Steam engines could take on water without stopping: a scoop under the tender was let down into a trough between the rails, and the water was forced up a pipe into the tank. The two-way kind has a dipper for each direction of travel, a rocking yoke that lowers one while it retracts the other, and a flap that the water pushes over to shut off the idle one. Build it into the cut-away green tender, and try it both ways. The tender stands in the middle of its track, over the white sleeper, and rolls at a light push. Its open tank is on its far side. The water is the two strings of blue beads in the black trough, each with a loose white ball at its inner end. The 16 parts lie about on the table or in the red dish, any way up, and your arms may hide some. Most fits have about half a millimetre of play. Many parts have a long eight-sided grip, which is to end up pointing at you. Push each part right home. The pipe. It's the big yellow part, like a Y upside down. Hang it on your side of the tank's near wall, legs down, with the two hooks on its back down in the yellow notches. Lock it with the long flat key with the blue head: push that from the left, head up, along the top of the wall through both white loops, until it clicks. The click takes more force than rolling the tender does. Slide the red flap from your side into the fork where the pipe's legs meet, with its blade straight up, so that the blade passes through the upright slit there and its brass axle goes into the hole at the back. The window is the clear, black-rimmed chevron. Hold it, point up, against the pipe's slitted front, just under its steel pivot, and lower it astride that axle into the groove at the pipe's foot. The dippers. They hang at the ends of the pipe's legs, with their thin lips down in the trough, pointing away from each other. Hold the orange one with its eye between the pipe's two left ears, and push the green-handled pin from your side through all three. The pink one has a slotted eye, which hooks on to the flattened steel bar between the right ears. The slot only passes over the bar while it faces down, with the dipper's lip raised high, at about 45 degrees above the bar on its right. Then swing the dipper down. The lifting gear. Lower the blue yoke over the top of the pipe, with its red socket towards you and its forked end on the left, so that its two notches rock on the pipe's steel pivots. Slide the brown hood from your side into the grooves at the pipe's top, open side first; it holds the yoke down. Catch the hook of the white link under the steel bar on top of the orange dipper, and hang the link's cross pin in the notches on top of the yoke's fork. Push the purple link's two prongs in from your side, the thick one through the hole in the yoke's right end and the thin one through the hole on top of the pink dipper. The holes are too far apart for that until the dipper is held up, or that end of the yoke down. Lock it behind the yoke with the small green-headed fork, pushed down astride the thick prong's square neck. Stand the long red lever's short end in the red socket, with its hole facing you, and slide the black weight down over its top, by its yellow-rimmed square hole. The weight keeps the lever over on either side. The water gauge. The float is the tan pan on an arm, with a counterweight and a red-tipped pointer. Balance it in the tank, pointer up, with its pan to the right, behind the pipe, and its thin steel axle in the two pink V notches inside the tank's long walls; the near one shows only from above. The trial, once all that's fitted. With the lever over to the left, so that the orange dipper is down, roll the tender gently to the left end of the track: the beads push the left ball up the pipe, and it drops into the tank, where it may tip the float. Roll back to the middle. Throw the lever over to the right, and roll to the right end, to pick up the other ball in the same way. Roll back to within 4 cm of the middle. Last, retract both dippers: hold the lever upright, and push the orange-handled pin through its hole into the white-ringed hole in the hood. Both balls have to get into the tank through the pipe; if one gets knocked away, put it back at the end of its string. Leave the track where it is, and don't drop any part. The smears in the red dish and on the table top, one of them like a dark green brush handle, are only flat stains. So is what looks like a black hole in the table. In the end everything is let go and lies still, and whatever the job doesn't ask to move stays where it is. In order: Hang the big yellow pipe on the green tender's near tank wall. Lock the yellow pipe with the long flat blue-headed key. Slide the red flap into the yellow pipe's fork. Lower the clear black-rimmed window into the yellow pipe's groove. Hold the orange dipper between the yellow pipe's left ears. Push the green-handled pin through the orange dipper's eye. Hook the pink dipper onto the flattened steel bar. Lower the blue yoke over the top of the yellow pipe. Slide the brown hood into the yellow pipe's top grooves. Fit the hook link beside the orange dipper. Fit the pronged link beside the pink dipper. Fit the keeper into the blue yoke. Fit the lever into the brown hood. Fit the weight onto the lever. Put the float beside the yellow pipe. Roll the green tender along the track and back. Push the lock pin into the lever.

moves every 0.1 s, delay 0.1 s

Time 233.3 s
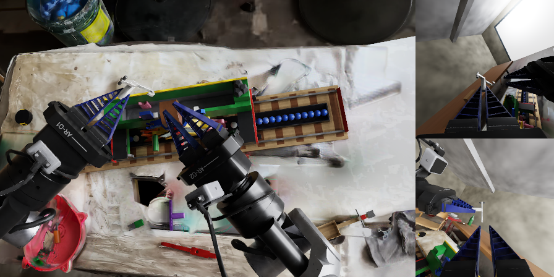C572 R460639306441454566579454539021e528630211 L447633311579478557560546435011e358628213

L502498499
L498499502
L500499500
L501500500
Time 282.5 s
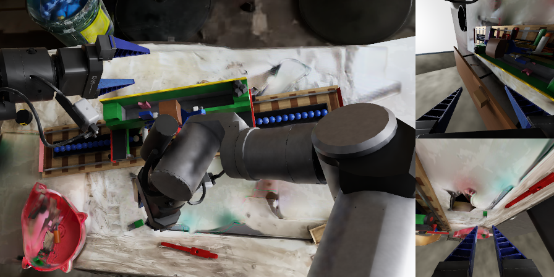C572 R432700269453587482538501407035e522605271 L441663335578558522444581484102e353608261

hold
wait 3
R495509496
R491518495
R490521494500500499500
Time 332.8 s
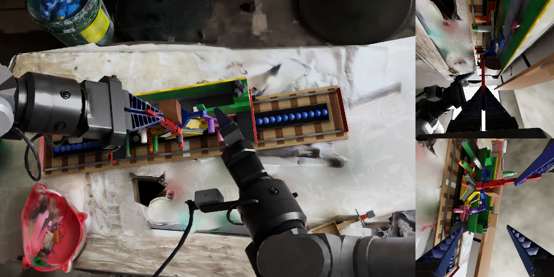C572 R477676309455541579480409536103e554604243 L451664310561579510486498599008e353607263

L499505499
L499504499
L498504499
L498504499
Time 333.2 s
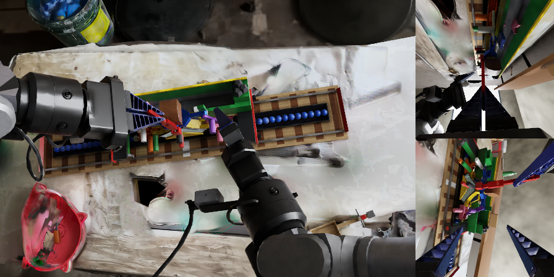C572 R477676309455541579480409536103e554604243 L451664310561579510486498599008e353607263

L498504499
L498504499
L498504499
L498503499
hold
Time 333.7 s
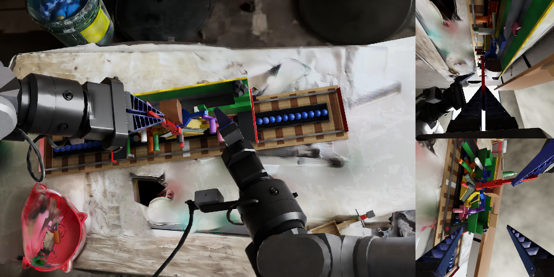C572 R477676309455541579480409536103e554604243 L451665310560579510486498599008e353607263

hold
hold
hold
hold
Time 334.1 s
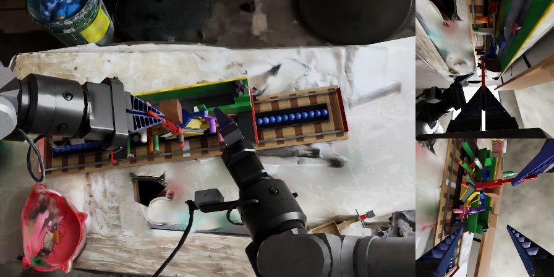C572 R477676309455541579480409536103e554604243 L451665310561579510486498599008e353607263

hold
hold
hold
hold
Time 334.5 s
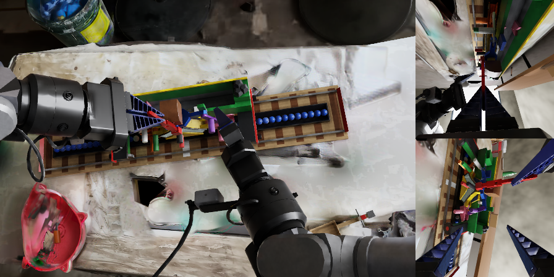C572 R477676309455541579480409536103e554604243 L451665310560579510486498599008e353607263

L501501500
L501503500500500501493
L502504501
L502504501500500502493
L501505501
L500505501
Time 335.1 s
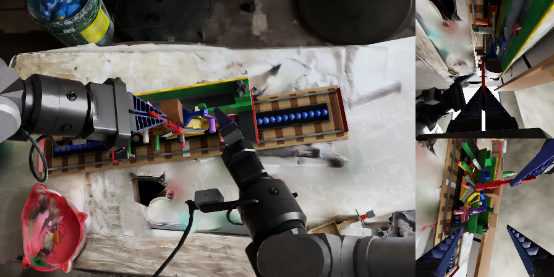C572 R477676309455541579480409536103e553604243 L452666310560580510486498599008e354608263

L500505501500499502493
L501506501
L500506501
L498507501500500503493
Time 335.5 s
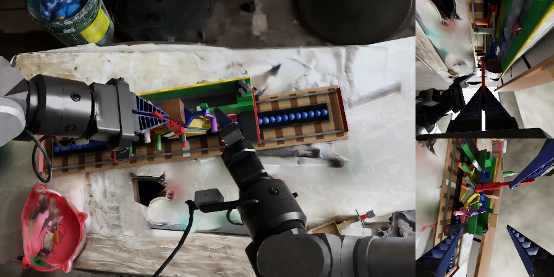C572 R477676309455541579480409536103e553604243 L453666310559580511485498599008e355608264

L498508501500500503493
L498508501
L497507501
L497505501
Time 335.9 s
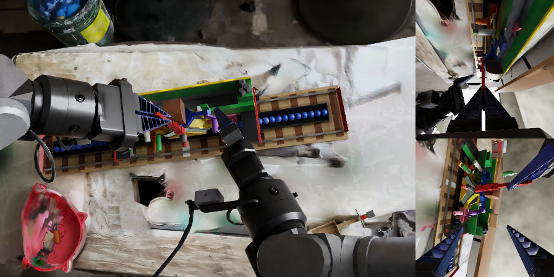C572 R477676309455541579480409536103e553604243 L454667310558581511486497599008e356608264

L497504501
L497504501
L497503501
L498503501
L498503501
L498502501
L498502501
L498502501
L498502501
L499502501
L499502501
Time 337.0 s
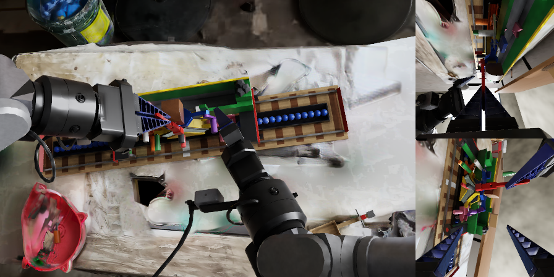C572 R477676309455541579480409536103e554603243 L453669310557581511486497599008e356608264

L499501501
hold
hold
L500502501
L500502501
L500502501
L500502501
L500501501
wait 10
R498496500496500509500 L499501501500499501514
R496493500492499518500 L499501501500499501510
R499492501490499522500 L492486497499499498506
R499492501489499523500 L485471494497498496500
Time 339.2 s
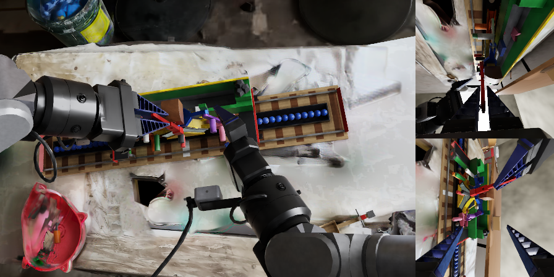C572 R475674308447538576498410543103e555601243 L452669310556582511485498599018e355608264

R499493501490499521500 L486473497490490487500
R499493501491499520500 L495481497483483477500
R500495500492499517500 L493491500480480475540
R501496501493499514500 L492492504479479475540
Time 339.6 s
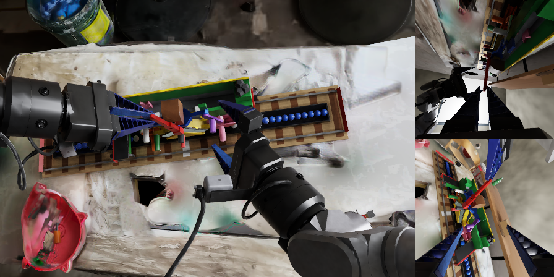C572 R473670308434527570526421555103e557599242 L448660308572569507471522593025e348608256

R500496501494499512500 L491492508478478476528
R501496502495499509500 L491492509479479476509e500515474
R501499501498500504500 L487492512479478476500
L484494514478478477500
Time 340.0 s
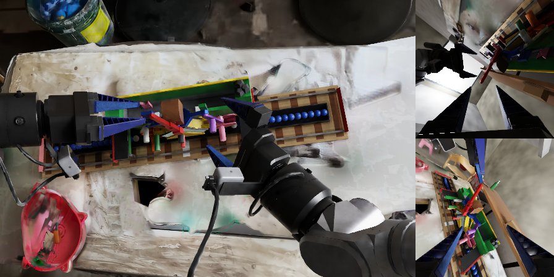C572 R473668309429521568538431561103e557598243 L443657311589544513460562567060e347614245

L481494516478478477500
L478495517478478477500
L473498517478477477500
L471499518479477477500
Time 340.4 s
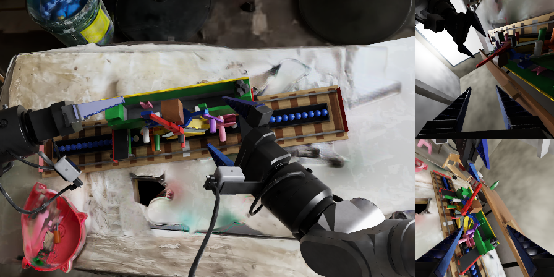C572 R474668309430521568538430561103e557598243 L435655317593521531469591528060e349621234

L468502518479477477500
L465504518479477477500
L462508517479477477500
L460510516479477477500
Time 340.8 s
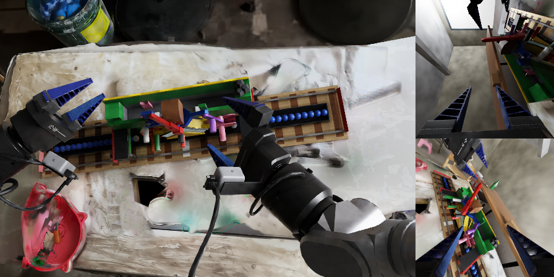C572 R474668309430521568538431561103e557598243 L421657325582507556498599490060e353625223

L458513514479477478500
L456514512480476478500
L455516508481476478500
L454519506481476477500
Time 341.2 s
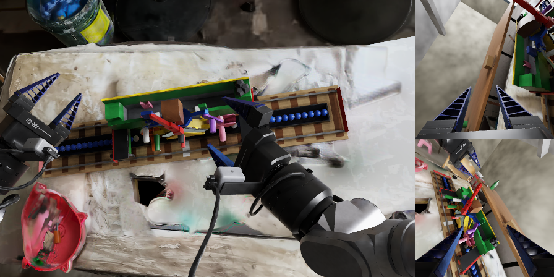C572 R474668309430521568538431561103e557598243 L403664331560507579537586465060e357627215

L453522503481475477500
L454523500482475478500
L454525496482474478500
L453526493483474478500
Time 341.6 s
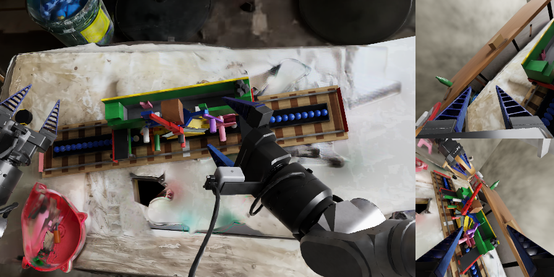C572 R474668309430521568538431561103e557598243 L383675332531518593574556464060e359627208

L455527488483474479500
L455528486483473479500
L459527483485473480500
L461528480486473481500
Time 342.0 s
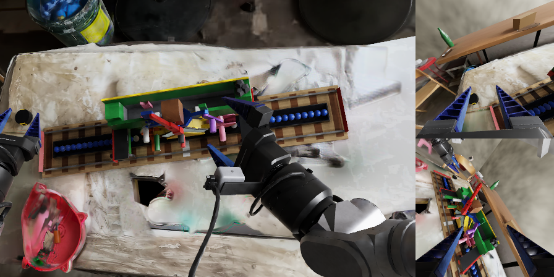C572 R474668309430521568538431561103e557598243 L363688327502539592597523488060e361627204

L469528484488478484500
L476526490491483488500
L487521501495490493500
L495517507499496497500
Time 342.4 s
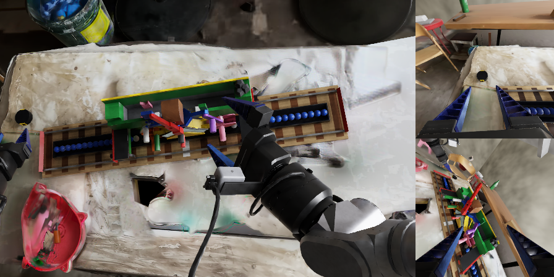C572 R474668309430521568538431561103e557598243 L350700321486556582599504514060e364629205

L499507507
L500501503
L501497503
L501498503
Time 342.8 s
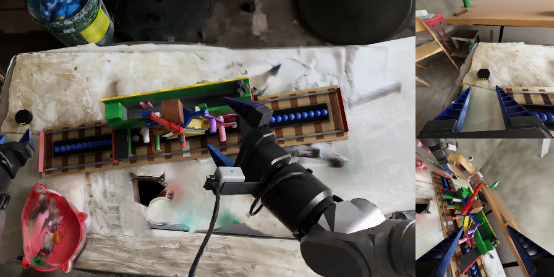C572 R474668309430521568538431561103e557598243 L349704322485556581599503516060e365630208

L501498503
L501497503
L502497503
L502497503
L501497503
L501497503
L501498503
L501498503
L501497503
L502497503
L502497503
L501497503
L501497503
L500501508501500498500
L499504513501502498500
L497505515501503499500
L498504512501502499500
L499504512501502499500
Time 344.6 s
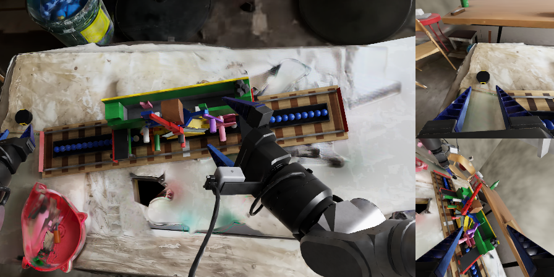C572 R474668309430521568538431561103e557598243 L349706326488556582599501514060e362630213

L498504514
L497505515502501499500
L499503512
L498504511
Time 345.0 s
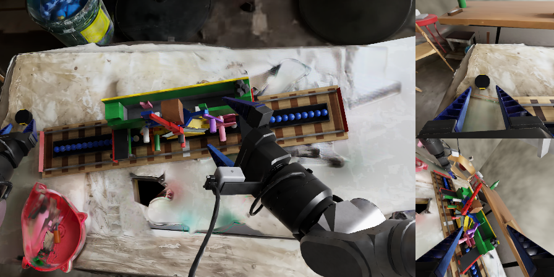C572 R474668309430521568538431561103e557598243 L348709330491555583599500511060e361630219

L498504514500501499500
L499502512
L498500508
L500500506
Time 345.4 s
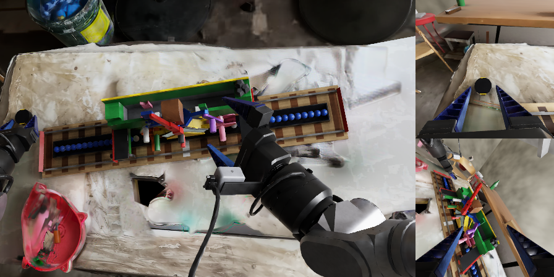C572 R474668309430521568538431561103e557598243 L348711333492555583599499510060e360629224

L500499505501500500460
L501498504501500500460
L501498503501499499460
L502497504501499499462
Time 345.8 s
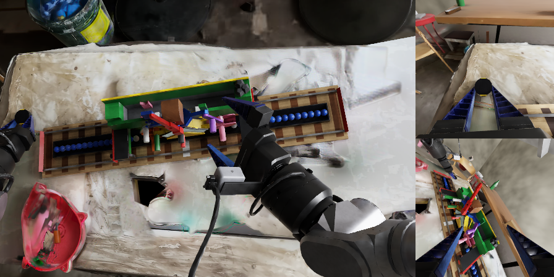C572 R474668309430521568538431561103e557598243 L347712334492555583599500510039e361629225

L502497504501500499462
L502498504501500499462
L502492503
L501486502
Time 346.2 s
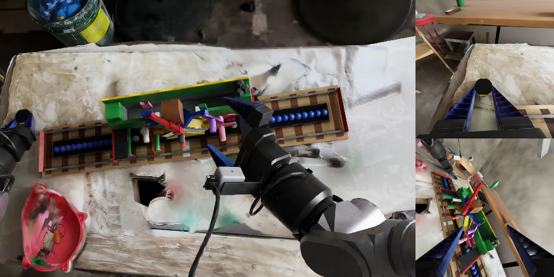C572 R474668309430521568538431561103e557598243 L348712334492555583599499510039e361629225

L499481503
L498482503
L499482503
L499482503
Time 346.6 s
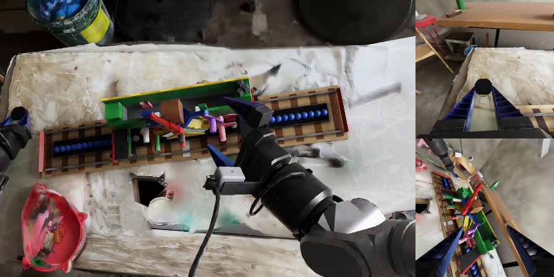C572 R474668309430521568538431561103e557598243 L348706334492555583599499510039e359628222

L499481503
L499483503
L500490503
L500495503
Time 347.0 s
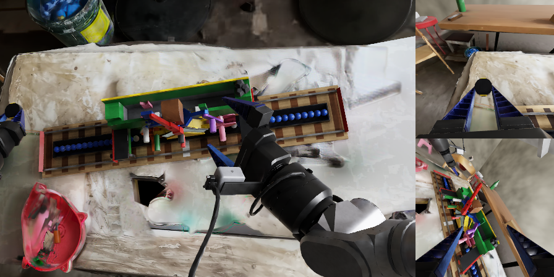C572 R474668309430521568538431561103e557598243 L348701334492555583599499510039e356627219

L499497502
L499497502
L499497502
L499497502
L499497502
L500497502
L500498501
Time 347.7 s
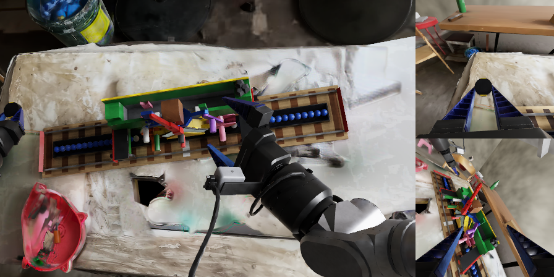C572 R474668309430521568538431561103e557598243 L348700335492554583599499510039e356627219

hold
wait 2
L513492507499508508490
L526485513499516516490
L540478520500522520490
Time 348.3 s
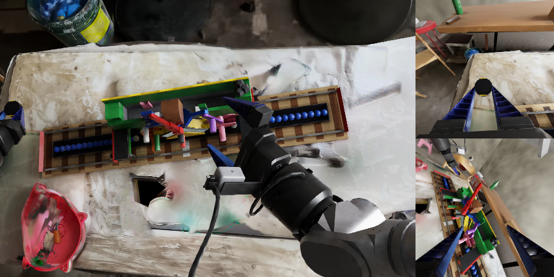C572 R474668309430521568538431561103e557598243 L350699336493555583600508503039e355626220

L545475521500525523490
L548473521500527525490
L548474518499528526490
L548474515499528526490
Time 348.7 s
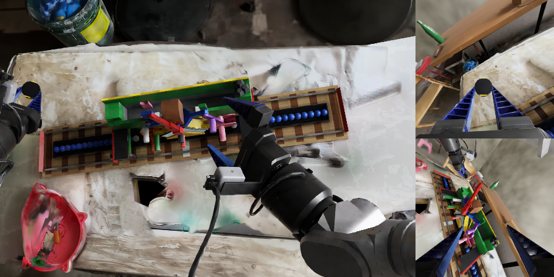C572 R474668309430521568538431561103e557598243 L368689342505555584585542468039e350622226

L549474513499528525490
L549474508499527525490
L548473505500527525490
L549474500499528525490
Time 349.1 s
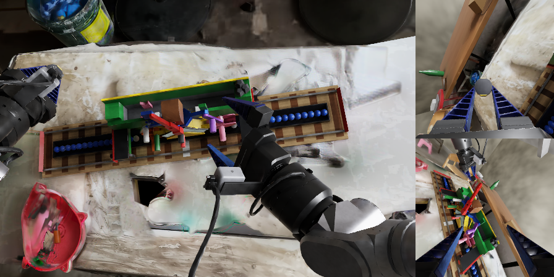C572 R474668309430521568538431561103e557598243 L387679346516560579544567440039e343613239

L547474497499528526490e494470541
L548473493500528525490
L548473489500528525490
L547474483500527526490
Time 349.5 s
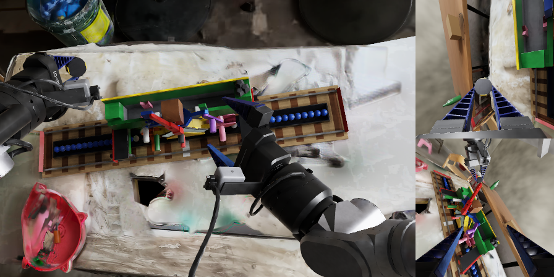C572 R474668309430521568538431561103e557598243 L405669342522568570489573433039e343602255

L546473480500527526490
L547475476499526524490
L548475475499526522490
L543477475499524520490
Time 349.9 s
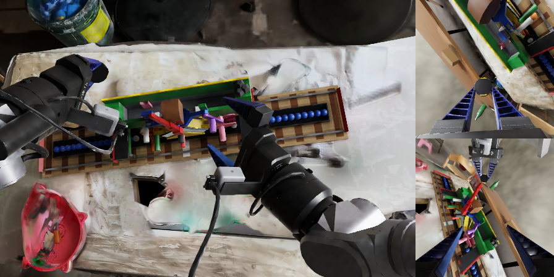C572 R474668309430521568538431561103e557598243 L422659333519576562439559446039e350595269

L538478476500521519490
L536481475500520518490e536474534
L536482475500520517490e539468533
L532482478501519517490
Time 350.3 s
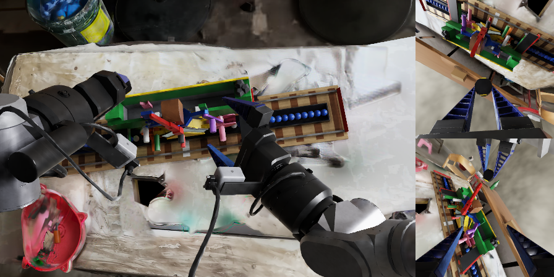C572 R474668309430521568538431561103e557598243 L436652321515582555412537469039e363587281

L531485476500519516490
L526492481500515513490e539476517
L521498486500511510490e535475513
L512506494501506507490
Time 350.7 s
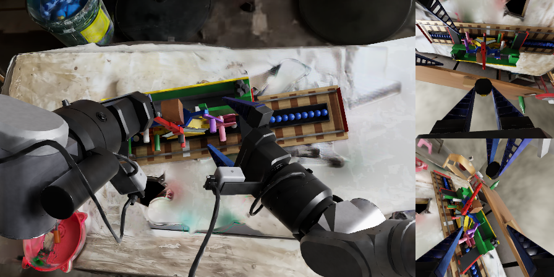C572 R474668309430521568538431561103e557598243 L447647312510585552402517491039e378579288

L508513497501503503490
L503510499e509494502
L502504498e505491502
L502498501
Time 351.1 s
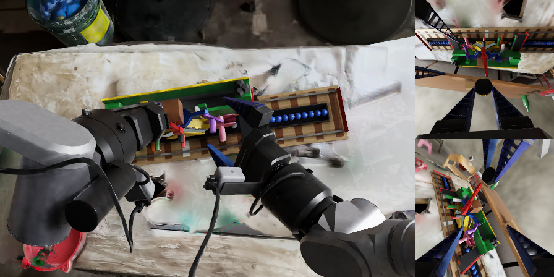C572 R474668309430521568538431561103e557598243 L449651310508585552401513494039e384576290

hold
hold
L500501500
L499501499501501498490
L498501499e499486501
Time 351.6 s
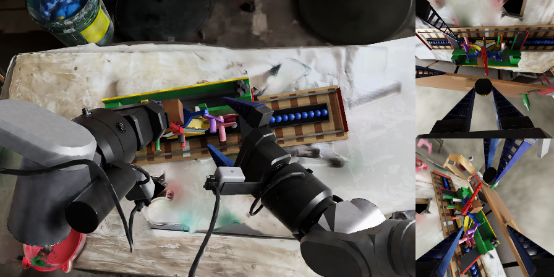C572 R474668309430521568538431561103e557598243 L449651311509584553401514495039e384575290

L495503499500499499490e501483502
L496499502502499499490
L495501500501500498490
L495501500501500498490
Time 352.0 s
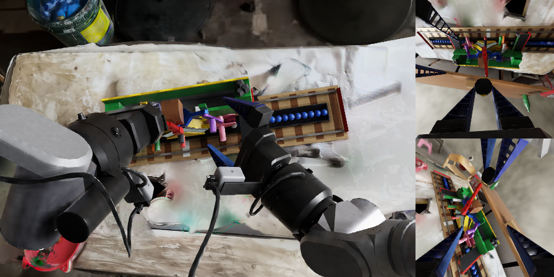C572 R474668309430521568538431561103e557598243 L448651310511583554402517495039e384571290

L495502499e498491500
L496502499500499498490e499489500
L496500502
L496501501
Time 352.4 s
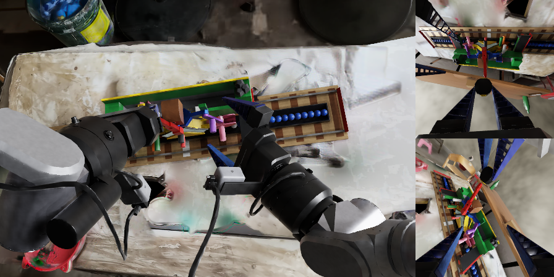C572 R474668309430521568538431561103e557598243 L447652310514583554402520494039e383569290

L498500501
L498500501
L498500501
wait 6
L500500500501498500490
L500500500501496500490
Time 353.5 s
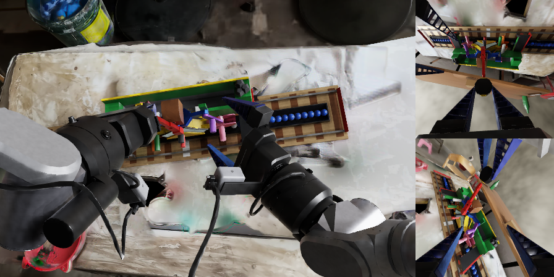C572 R474668309430521568538431561103e557598243 L446652310513582555402520494039e382569290

L502501498
L502501499
L502502499
L503503499
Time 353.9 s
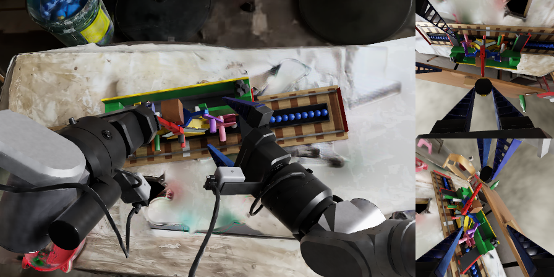C572 R474668309430521568538431561103e557598243 L446652311511582556402520491039e383570290

L503504498
L502504498
L502504498
L503504499
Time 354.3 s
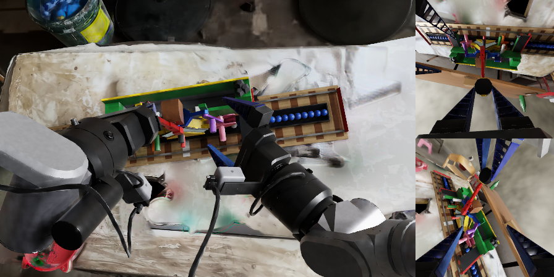C572 R474668309430521568538431561103e557598243 L446653311511582556402520491039e384571290

L503504499
L502504498
L503504498
L503504498
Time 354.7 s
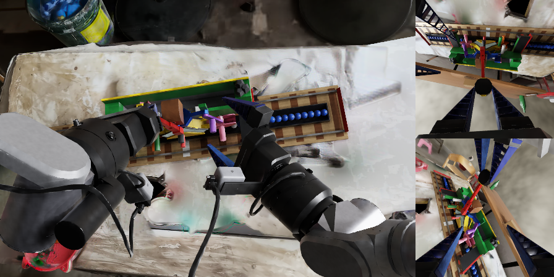C572 R474668309430521568538431561103e557598243 L446654311511582556402520491039e384571290

L503504499
L502504498
L502502498
L502502498
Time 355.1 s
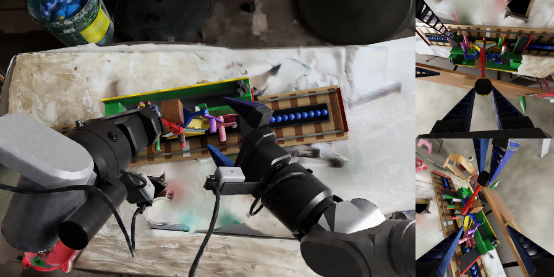C572 R474668309430521568538431561103e557598243 L446655311511582556402520491039e384572290

L503501498
L503501498
L502501498
L502501499
L502501499
L502501499
L502501498
L502501498
L502501499
L501500499
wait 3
L502506499
L504512500
L503516500499500500490
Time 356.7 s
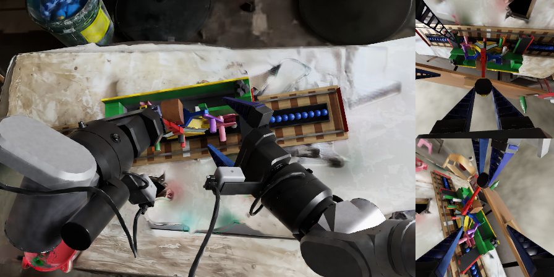C572 R474668309430521568538431561103e557598243 L447657311512582556402520491039e385573290

L503516500
L503516500498500500490
L503516500
L502516500
